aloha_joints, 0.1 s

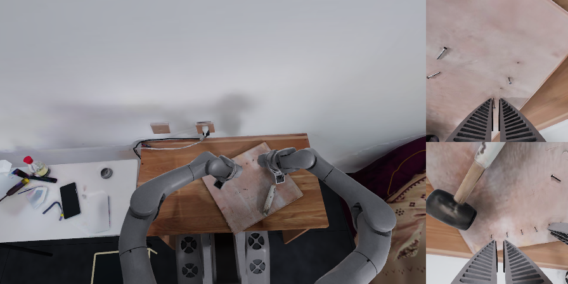R joints -5 -58 -85 -100 -53 49 49, 611 -204 93, 43 10 -90, -20 98 1, 11. L joints 0 18 100 -78 63 -47 -35, 596 -78 39, 36 -24 -90, 62 78 4, 10. Camera 80 50 1302, 47 -2 -88, -6 -100 -1
[-0.003, 0.307, 1.743, -1.362, 1.097, -0.813, -0.618, 0.09, -0.093, -1.012, -1.478, -1.743, -0.930, 0.851, 0.853, 0.09]

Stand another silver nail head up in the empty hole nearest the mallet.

[-0.006, 0.308, 1.738, -1.363, 1.091, -0.818, -0.612, 0.10, -0.093, -1.012, -1.478, -1.743, -0.930, 0.851, 0.853, 0.10]
